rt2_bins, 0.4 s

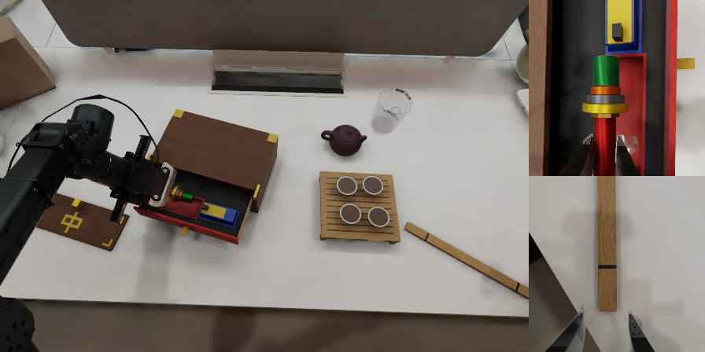R 260 -575 61, 24 37 -90, 85 -52 2, 34. L 425 225 107, 11 -46 -88, -94 23 -24, 16. Camera 154 -3 750, 44 2 -90, 5 -100 0

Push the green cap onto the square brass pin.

0 129 125 127 127 127 129 156 128 128 127 129 128 128 255
